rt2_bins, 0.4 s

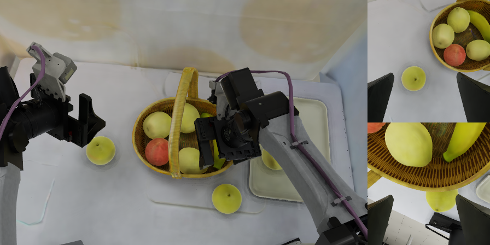R 229 -91 128, 7 32 -95, 23 -93 -29, 86. L 293 196 243, 64 -51 -58, -50 -84 19, 87. Camera 3 4 864, 40 -2 -92, -1 -100 2

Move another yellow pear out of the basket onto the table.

0 137 137 118 136 137 126 0 128 128 128 128 128 128 0
